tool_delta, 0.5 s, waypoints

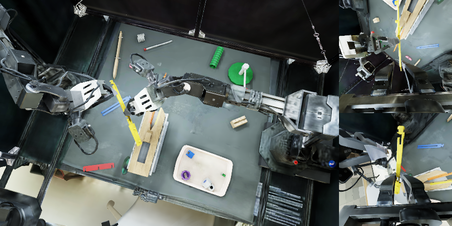R -128 646 174, -80 58 -17, 44 75 50, 10. L -171 603 212, 52 81 26, -81 57 -15, 22. Camera 936, 0 97 25, 100 0 0

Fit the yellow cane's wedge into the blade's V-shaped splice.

R500500500500500500490 L509507521503506497499
